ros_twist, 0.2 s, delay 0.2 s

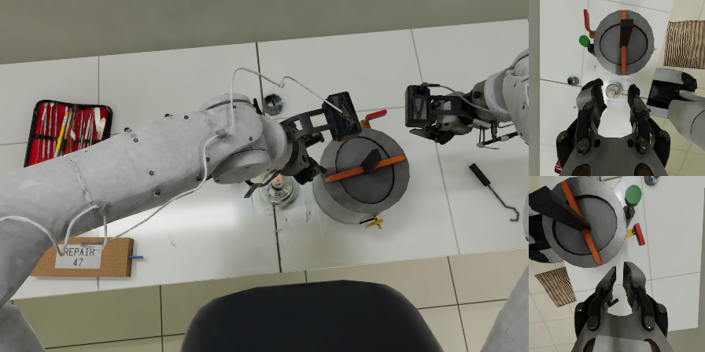R 465 -322 204, 9 50 -86, 99 -17 1, 11. L 402 -104 278, 11 -54 -83, -98 -20 -1, 39. Camera 188 6 993, 26 -3 -97, -10 -100 0

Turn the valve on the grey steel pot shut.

right_twist: {linear: {x: 0.039, y: 0.035, z: -0.005}, angular: {x: -0.01, y: 0.01, z: -0.44}}
right_gripper: {position: 0.010}
left_twist: {linear: {x: 0.004, y: 0.142, z: 0.002}, angular: {x: 0.00, y: 0.00, z: 0.00}}
left_gripper: {position: 0.040}
